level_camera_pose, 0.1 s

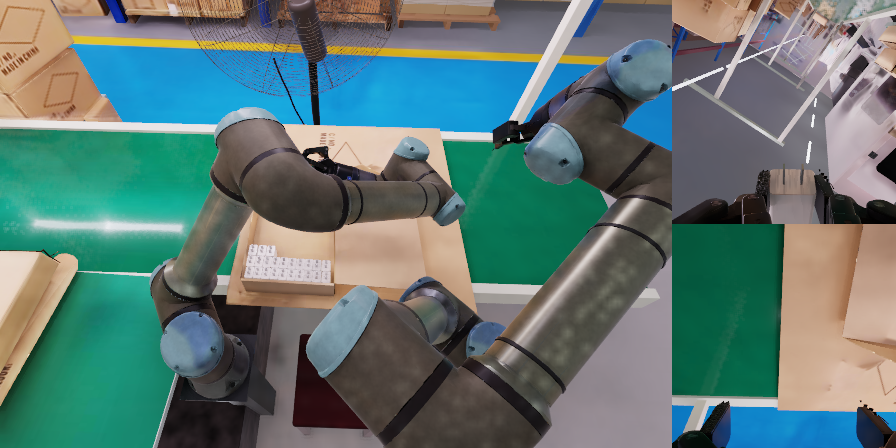R 389 529 559, 0 87 49, -100 0 0, 88. L -111 627 590, -94 -35 2, -20 50 -84, 34. Camera 945, 1 83 56, 100 -1 0
R597632390500587549400500500088 L472657398406465502480550416034

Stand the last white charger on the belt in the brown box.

L475663395402480495485583447024
